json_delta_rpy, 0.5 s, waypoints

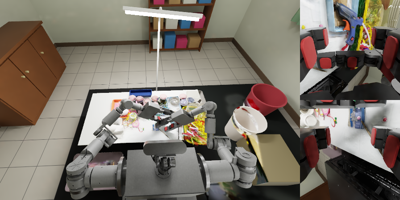R 427 -60 75, 0 71 -70, 1 -70 -71, 106. L 506 -137 103, 0 -82 -57, 0 -57 82, 106. Camera -127 54 1184, 62 -2 -79, -4 -100 -1

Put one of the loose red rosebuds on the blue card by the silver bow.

{"right": {"position": {"x": 0.9, "y": 1.4, "z": -0.8}, "rotation": {"roll": 0.1, "pitch": -0.6, "yaw": -0.1}}, "left": {"position": {"x": 2.4, "y": 3.2, "z": -10.0}, "rotation": {"roll": -0.5, "pitch": -0.4, "yaw": -0.5}}}
